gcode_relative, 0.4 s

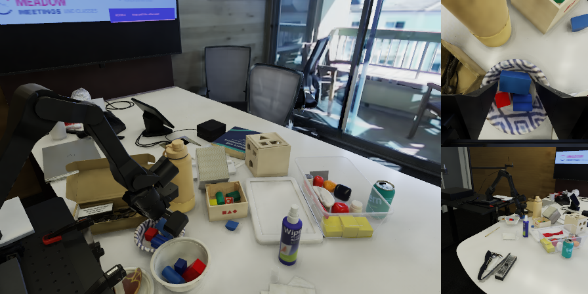R 411 66 60, 36 16 -92, 22 -97 -9, 68. Camera 126 -509 638, 59 66 -46, 74 -67 -1

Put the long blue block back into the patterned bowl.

G91 G1 X0.8 Y-5.0 Z6.6 A-1.0 B2.3 C-0.1 S68.9
